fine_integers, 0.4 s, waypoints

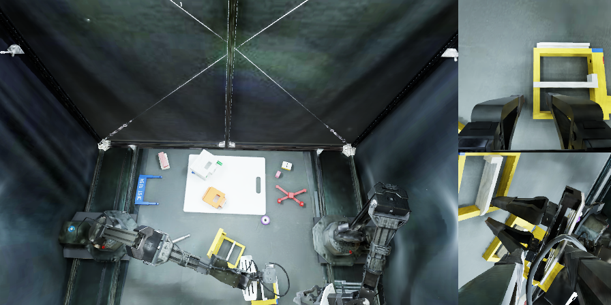R -214 -256 158, -5 79 -61, -39 55 74, 26. L -148 -126 22, 4 -45 -89, -99 -10 1, 29. Camera -177 10 1254, 42 -2 -91, 2 -100 3
-21390,-25570,15753,-5730,26423,13114,2569,-14766,-12597,2189,20658,-18593,4876,2920

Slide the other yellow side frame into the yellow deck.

-22283,-25988,15581,-6100,26416,13129,2462,-14837,-12271,1525,20774,-18714,4816,2970
